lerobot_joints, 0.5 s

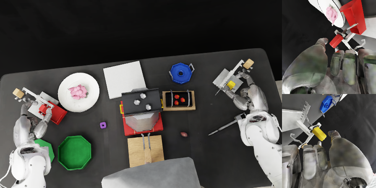R joints -3 -46 84 96 -88 -22 -12, 478 -379 136, 73 45 -51, -53 85 0, 48, tips -45 -67 200, -44 -125 200, -19 -77 100, 0 -79 94, 19 -84 81. L joints 1 -40 85 95 -96 -14 -15, 499 344 134, 71 -49 -50, 57 82 0, 44, tips -47 72 198, -45 125 199, -17 76 101, 2 78 95, 21 81 85. Camera 181 25 1073, 32 -5 -95, -16 -99 0
{"right_j1.pos": -3.3, "right_j2.pos": -46.2, "right_j3.pos": 84.1, "right_j4.pos": 95.9, "right_j5.pos": -88.2, "right_j6.pos": -21.8, "right_j7.pos": -12.5, "right_grip.pos": 51, "right_thumb_x.pos": -45.4, "right_thumb_y.pos": -67.3, "right_thumb_z.pos": 200.4, "right_index_x.pos": -44.2, "right_index_y.pos": -124.6, "right_index_z.pos": 199.9, "right_middle_x.pos": -19.2, "right_middle_y.pos": -76.5, "right_middle_z.pos": 99.6, "right_ring_x.pos": -0.4, "right_ring_y.pos": -78.7, "right_ring_z.pos": 93.8, "right_little_x.pos": 19.1, "right_little_y.pos": -84.0, "right_little_z.pos": 81.3, "left_j1.pos": 1.2, "left_j2.pos": -39.9, "left_j3.pos": 85.4, "left_j4.pos": 95.0, "left_j5.pos": -95.6, "left_j6.pos": -14.1, "left_j7.pos": -14.7, "left_grip.pos": 47, "left_thumb_x.pos": -46.9, "left_thumb_y.pos": 72.4, "left_thumb_z.pos": 198.5, "left_index_x.pos": -44.7, "left_index_y.pos": 124.5, "left_index_z.pos": 199.2, "left_middle_x.pos": -16.6, "left_middle_y.pos": 76.2, "left_middle_z.pos": 101.4, "left_ring_x.pos": 1.8, "left_ring_y.pos": 77.9, "left_ring_z.pos": 94.6, "left_little_x.pos": 21.4, "left_little_y.pos": 81.1, "left_little_z.pos": 85.0}

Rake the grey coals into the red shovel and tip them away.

{"right_j1.pos": -2.2, "right_j2.pos": -44.4, "right_j3.pos": 82.7, "right_j4.pos": 92.8, "right_j5.pos": -88.9, "right_j6.pos": -22.7, "right_j7.pos": -9.8, "right_grip.pos": 2, "right_thumb_x.pos": -38.1, "right_thumb_y.pos": -83.3, "right_thumb_z.pos": 194.7, "right_index_x.pos": -36.7, "right_index_y.pos": -104.8, "right_index_z.pos": 194.0, "right_middle_x.pos": -19.2, "right_middle_y.pos": -76.5, "right_middle_z.pos": 99.6, "right_ring_x.pos": -0.4, "right_ring_y.pos": -78.7, "right_ring_z.pos": 93.8, "right_little_x.pos": 19.1, "right_little_y.pos": -84.0, "right_little_z.pos": 81.3, "left_j1.pos": 1.8, "left_j2.pos": -38.9, "left_j3.pos": 84.4, "left_j4.pos": 93.1, "left_j5.pos": -96.3, "left_j6.pos": -14.9, "left_j7.pos": -14.0, "left_grip.pos": 1, "left_thumb_x.pos": -39.7, "left_thumb_y.pos": 85.9, "left_thumb_z.pos": 193.2, "left_index_x.pos": -38.8, "left_index_y.pos": 108.6, "left_index_z.pos": 194.0, "left_middle_x.pos": -16.6, "left_middle_y.pos": 76.2, "left_middle_z.pos": 101.4, "left_ring_x.pos": 1.8, "left_ring_y.pos": 77.9, "left_ring_z.pos": 94.6, "left_little_x.pos": 21.4, "left_little_y.pos": 81.1, "left_little_z.pos": 85.0}
